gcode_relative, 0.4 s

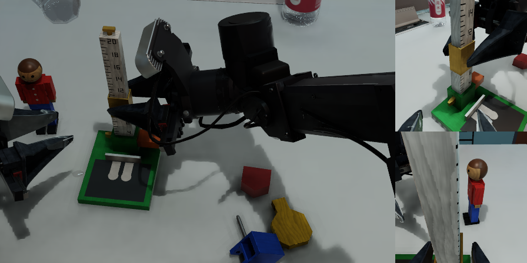R 437 104 103, 5 97 -25, 100 -5 0, 33. L 390 183 94, 59 -78 -21, -79 -61 1, 44. Camera -31 -29 623, 63 5 -77, 7 -100 0

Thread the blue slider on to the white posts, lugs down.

T1 G91 G1 X-1.0 Y-7.9 Z1.1 A0.0 B0.0 C0.0 S45.4
T2 G91 G1 X-4.0 Y-5.6 Z5.7 A0.4 B1.0 C-0.4 S44.8
